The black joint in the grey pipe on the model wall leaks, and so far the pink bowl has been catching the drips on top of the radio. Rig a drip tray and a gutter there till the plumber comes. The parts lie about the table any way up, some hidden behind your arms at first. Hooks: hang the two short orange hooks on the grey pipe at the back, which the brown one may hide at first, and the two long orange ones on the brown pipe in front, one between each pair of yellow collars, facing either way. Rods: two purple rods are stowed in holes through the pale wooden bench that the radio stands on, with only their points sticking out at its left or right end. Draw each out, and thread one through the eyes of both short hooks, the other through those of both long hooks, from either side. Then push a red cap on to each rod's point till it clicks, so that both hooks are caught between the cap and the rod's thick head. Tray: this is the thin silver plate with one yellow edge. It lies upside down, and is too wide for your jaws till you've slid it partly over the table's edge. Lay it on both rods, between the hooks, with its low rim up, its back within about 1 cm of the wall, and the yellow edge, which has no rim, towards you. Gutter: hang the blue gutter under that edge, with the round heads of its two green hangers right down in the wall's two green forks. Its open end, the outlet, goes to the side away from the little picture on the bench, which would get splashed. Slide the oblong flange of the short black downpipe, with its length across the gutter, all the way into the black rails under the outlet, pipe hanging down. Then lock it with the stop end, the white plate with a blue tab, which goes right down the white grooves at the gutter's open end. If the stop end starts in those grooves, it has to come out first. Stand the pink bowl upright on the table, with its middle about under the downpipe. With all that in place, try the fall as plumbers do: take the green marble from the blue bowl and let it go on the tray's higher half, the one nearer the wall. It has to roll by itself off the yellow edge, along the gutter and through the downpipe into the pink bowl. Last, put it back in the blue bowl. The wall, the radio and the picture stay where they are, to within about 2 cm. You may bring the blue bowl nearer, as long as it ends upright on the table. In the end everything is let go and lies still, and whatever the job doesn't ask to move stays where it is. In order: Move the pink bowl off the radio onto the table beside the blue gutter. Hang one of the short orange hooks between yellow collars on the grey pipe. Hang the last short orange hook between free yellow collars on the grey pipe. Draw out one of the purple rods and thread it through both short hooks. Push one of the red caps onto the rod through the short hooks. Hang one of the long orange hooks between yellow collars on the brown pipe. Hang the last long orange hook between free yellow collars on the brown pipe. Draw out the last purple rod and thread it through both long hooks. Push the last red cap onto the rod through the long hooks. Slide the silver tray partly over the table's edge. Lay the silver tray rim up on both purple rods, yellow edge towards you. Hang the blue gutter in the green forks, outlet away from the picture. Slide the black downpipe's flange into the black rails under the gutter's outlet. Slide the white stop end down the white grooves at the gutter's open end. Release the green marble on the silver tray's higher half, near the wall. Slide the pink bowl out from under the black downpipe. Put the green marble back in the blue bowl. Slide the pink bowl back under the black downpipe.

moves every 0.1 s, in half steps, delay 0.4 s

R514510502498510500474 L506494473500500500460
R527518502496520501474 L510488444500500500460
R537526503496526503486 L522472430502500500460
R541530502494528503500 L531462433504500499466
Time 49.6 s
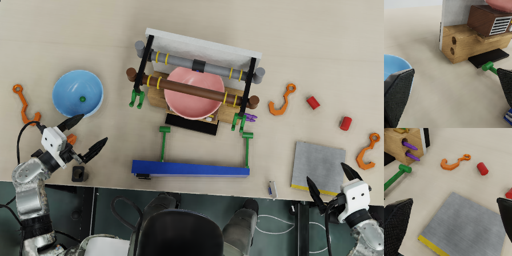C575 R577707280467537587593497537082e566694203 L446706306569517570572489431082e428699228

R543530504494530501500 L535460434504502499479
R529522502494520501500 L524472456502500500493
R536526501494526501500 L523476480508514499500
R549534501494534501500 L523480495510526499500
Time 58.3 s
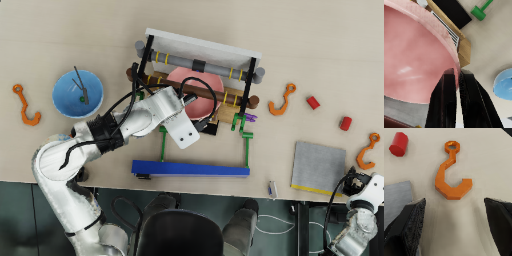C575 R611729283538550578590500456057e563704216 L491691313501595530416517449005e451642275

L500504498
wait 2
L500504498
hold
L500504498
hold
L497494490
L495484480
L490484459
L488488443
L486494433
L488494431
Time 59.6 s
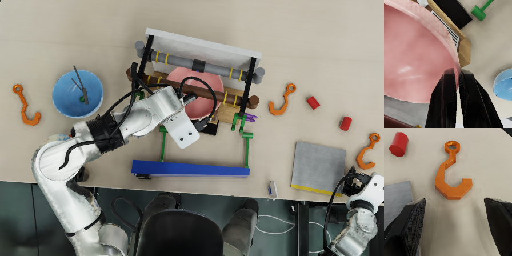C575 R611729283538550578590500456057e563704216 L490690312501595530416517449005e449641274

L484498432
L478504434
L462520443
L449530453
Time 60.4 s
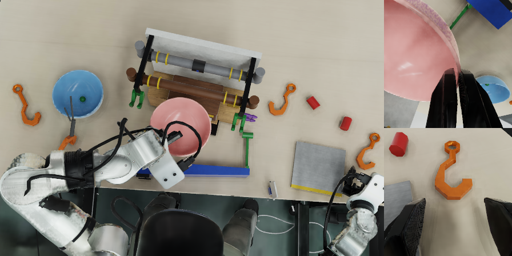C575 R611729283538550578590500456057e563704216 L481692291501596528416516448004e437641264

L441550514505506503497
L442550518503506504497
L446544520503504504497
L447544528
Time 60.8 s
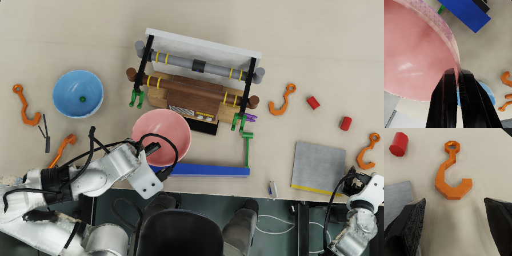C575 R611729283538550578590500456057e563704216 L470699289502596528417517446004e428648257

L449546536
L447548542
L454544545
L462538544
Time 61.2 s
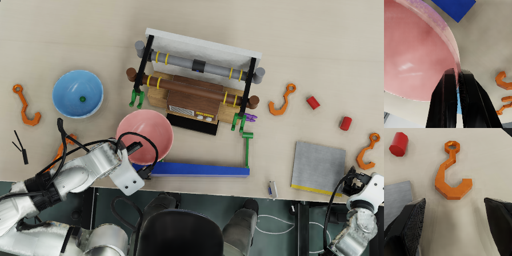C575 R611729283538550578590500456057e563704216 L461707292501596529417517447004e424653252

L469532539
L480522527
L493522519
L502522516
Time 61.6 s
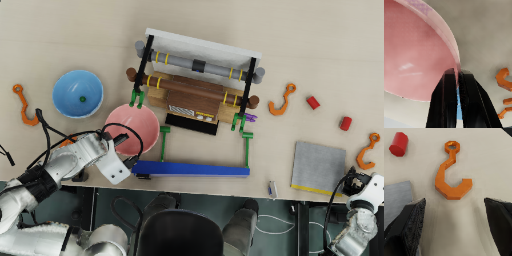C575 R611729283538550578590500456057e563704216 L452715299501596529417517448004e423655253

L504522514
L502516514
L502514512
L503508508
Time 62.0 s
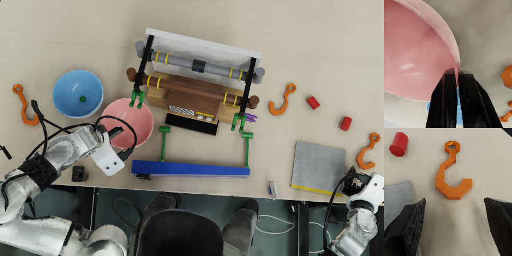C575 R611729283538550578590500456057e563704216 L450720303501596529416516448004e425654256

L503510506
L503512506
L503516504
L500512502
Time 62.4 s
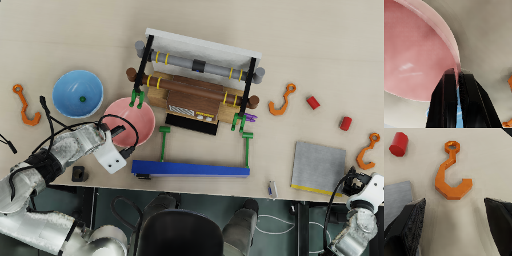C575 R611729283538550578590500456057e563704216 L450723305501596529416516448004e426654259

L499508496
L499506494
L499506494498502502518
L499506494498502502518
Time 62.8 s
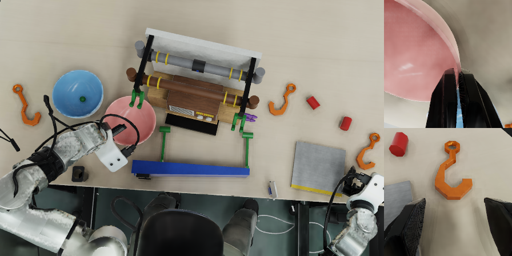C575 R611729283538550578590500456057e563704216 L450724306502595531417518448004e427655260

L499504496500502500513
hold
hold
hold
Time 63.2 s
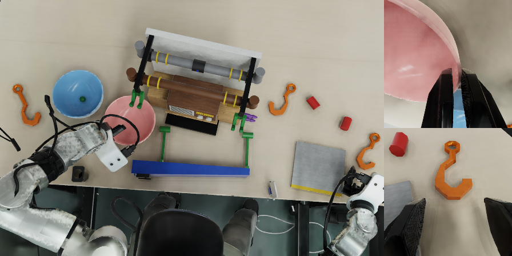C575 R611729283538550578590500456057e563704216 L450725306501595530416517448020e427655261

hold
hold
hold
hold
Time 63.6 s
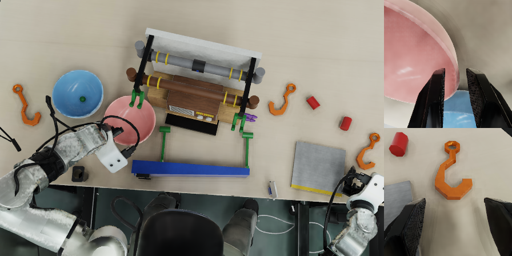C575 R611729283538550578590500456057e564703216 L450725306502595530416518449021e426655260

hold
R500498502492500503500 L499484494
R503496504485500508500 L500468488
R503494506474500514500 L506454483502504502500
R499496504466500519500 L514448482502510502500
R496502501468500519500 L528464484507522505500
R495510495474502516500 L538480486509532507500
R495512495485502510500 L543490490514536510500
R495508497493500505500 L545490491515536508500
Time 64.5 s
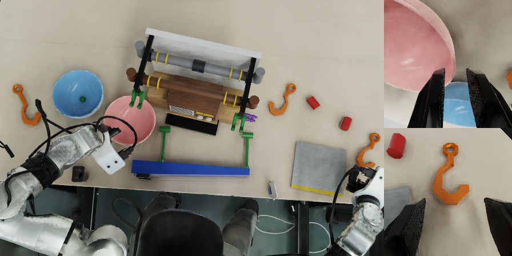C575 R613726285535561571590498457057e568700219 L450718303502595532416518449021e425654256

R498506498 L548490493517536508500
L548488495517538508500
L552488495519540507500
L553488492519542507500
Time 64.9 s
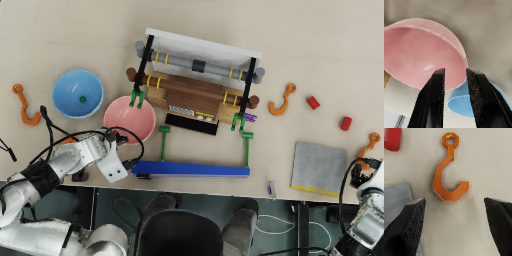C575 R612727284532570564590499456057e572696223 L456716301504593536407517468021e424654254

L555488492520542509500
L553490490518542510500
L553490490518542510500
L551490491519542507500
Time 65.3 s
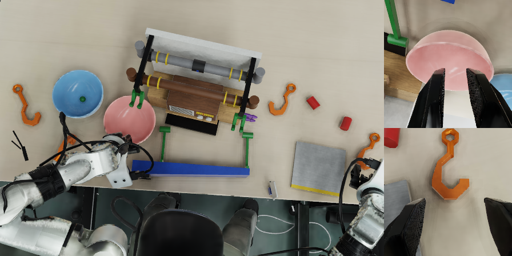C575 R613728284532571563590499456057e572696223 L465715299510589544401515492021e425653256

L553490488519542507500e509506523
L553490488519542507500e512508525
L555486492519544507500
L556482494522544509500
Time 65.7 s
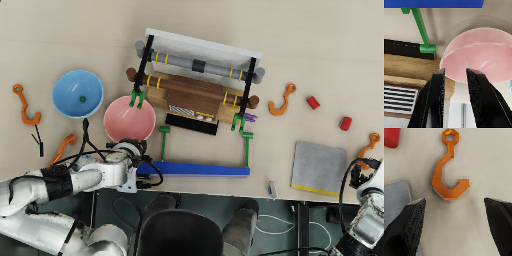C575 R613728284532571563590499456057e572696223 L474713297517585549402508519021e427653260

L553486490520542509500
L553488488519542507500
L551488491519542507500
L551488491520542509500
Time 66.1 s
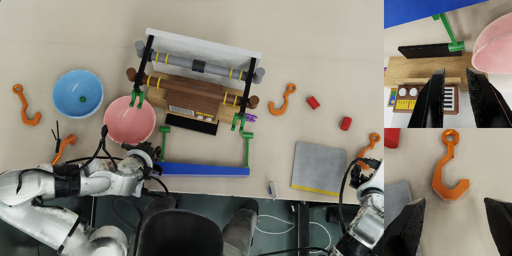C575 R613727284532571563590499456057e572696223 L483712295526581552410501544021e430653264

L553488488520542509500
L553488488519542507500e528504528
L551488491519542507500e528506524
L551488491519542507500
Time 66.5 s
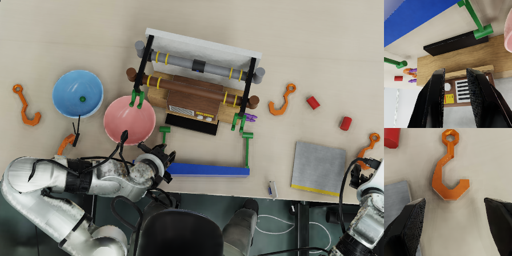C575 R613727284532571563590499456057e572696223 L492711293536578552425491565021e435652270

L553484492521542507500
L548486493519536507500
L534490497513526504500
L528492500511520505500
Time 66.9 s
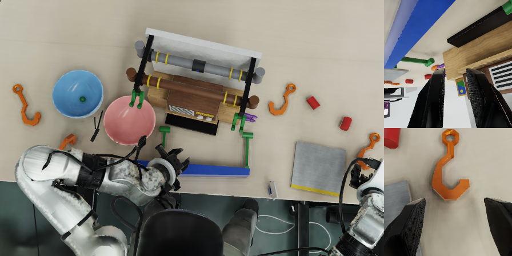C575 R613727284532571563590499456057e572696223 L501710289545575548446480582021e441652275

L526492500510520503500
L526492498510520503500
L520492501510516503500
L518492499508512501500
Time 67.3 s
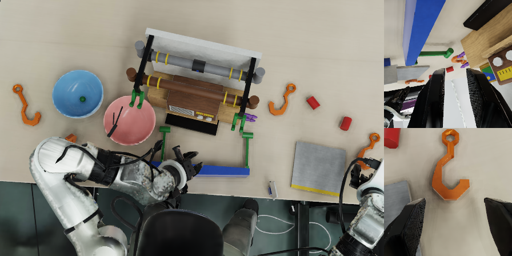C575 R613727284532571563590499456057e572696223 L507709288551573545462472588021e446651278

L518492499508512501500e509504505
L520492499508512501500
L520492499508514501500
L514492502506508501500
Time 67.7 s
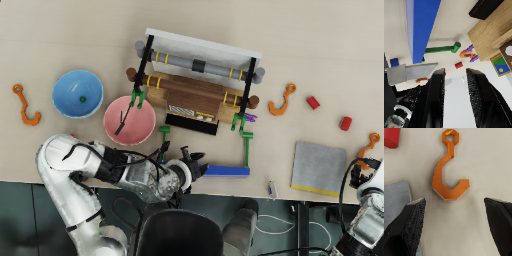C575 R613727284532571563590499456057e572696223 L511708287554573542473468591021e449651279

L507492503
L505494503
L503494504
L503494504
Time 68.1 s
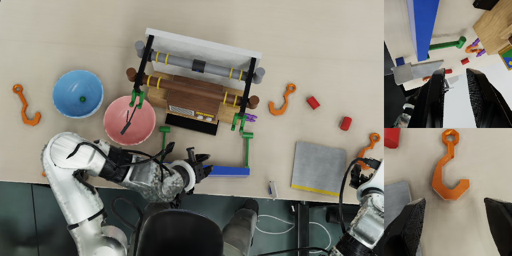C575 R613727284532571563590499456057e572696223 L514708286556572540480465591021e450651279

L503494504
L502496502
hold
hold
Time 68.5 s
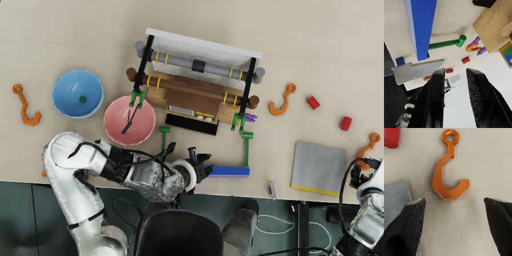C575 R613727284532571563590499456057e572696223 L514707286557572541480464591021e451651280

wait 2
R501512510500502502500
R505520520
R507522519
R506526511
R505524509
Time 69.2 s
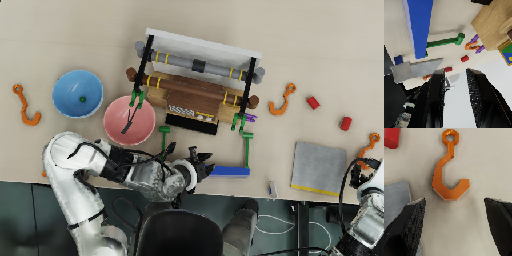C575 R612728285531570564590499456057e572696224 L514707287557571541480464591021e451650279

R506520511500502500500
R505518509
R505518509
R505516509
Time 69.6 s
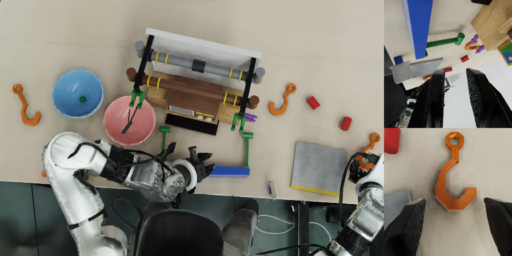C575 R613731288531570564590501456057e572696227 L514707287557571541480463591021e451650279

R503516510
R501514506
R500510502
R498506500
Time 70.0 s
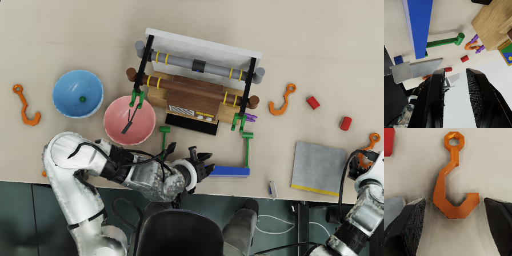C575 R615733290532570564589501455057e571696229 L514707287557571541480463591021e451650279

R498504500500500498478
R498502502500500498478
R498502502500498498488
R500502500498500500489
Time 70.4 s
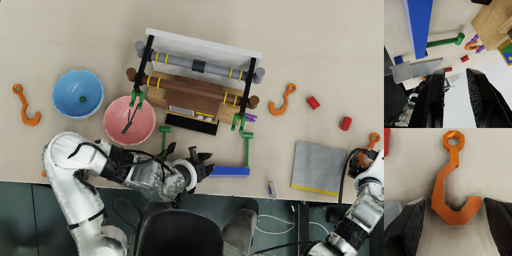C575 R615734291532570564589501454057e571696231 L514707287557571541480463591021e451650279

R500502500498500500489
hold
hold
hold
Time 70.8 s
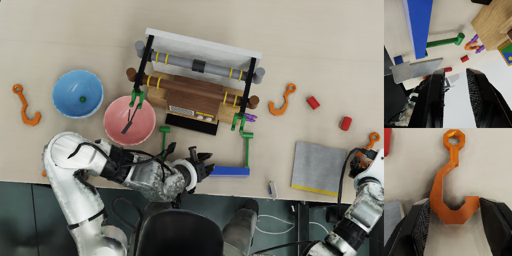C575 R615734291532570564589500455047e571697231 L514707287557571541480463591021e451650279

hold
R500480498
R500458498
R490446501502494498490
R485444506503488495490
R463460507503476493490
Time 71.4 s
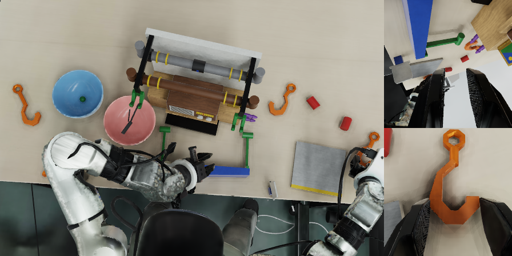C575 R615734291532571563589500455047e571696231 L514707287557571541480463591021e451650279

R449470507501466490490
R437478509500458488490
R435478511500454486490
R435478511502454486490
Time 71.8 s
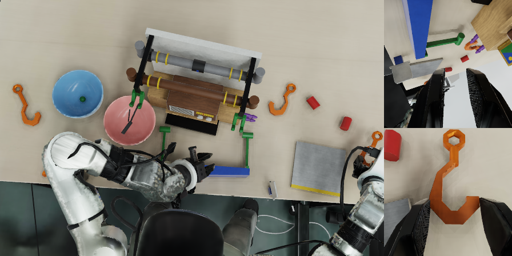C575 R613727290531571563592496460047e573694228 L514707287557571541480463591021e451650279

R435476511502454486490
R435476511502454486490
R435478511502454486490
R435480509502456486490
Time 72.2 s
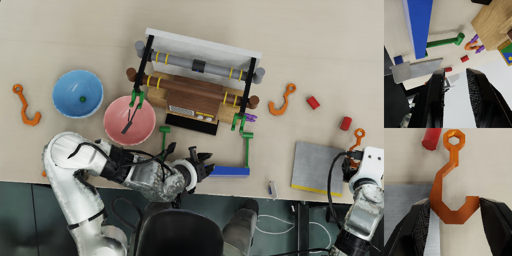C575 R602725290519571568598488485047e574693223 L514707287557571541480463591021e451650279

R436480507500456486490
R438480507500456484490
R440480505500456484490
R438482505500456486490
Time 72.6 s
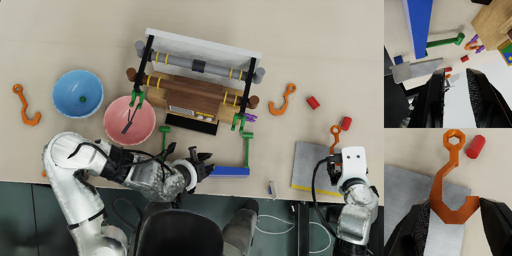C575 R591722291505571570597481512047e575690219 L514707287557571541480463591021e451650279

R440482505500456486490
R440482505500458486490
R440484503500458484490
R440484503498458484490
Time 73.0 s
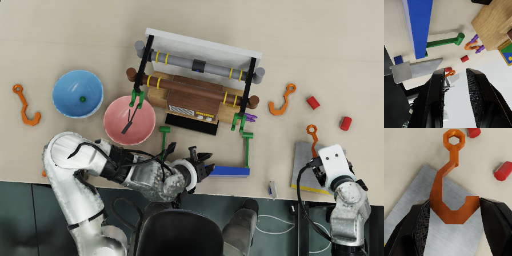C575 R580720291493572569589473538047e576687217 L514707287557571541480463591021e451650279

R440484503498456486490
R440484503498456486490
R440486503498456486490
R440486503500458486490
